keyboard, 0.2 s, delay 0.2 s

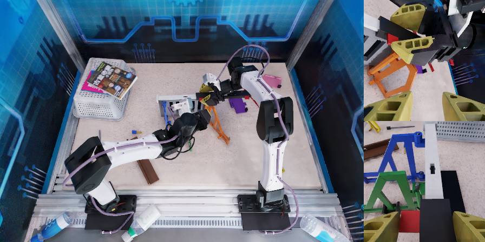R 82 803 578, -87 49 -5, -6 0 100, 48. L 75 755 459, 53 34 78, 67 -73 -14, 27. Camera 970, -1 87 49, 100 1 0

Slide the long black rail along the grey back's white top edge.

R> a15 x2
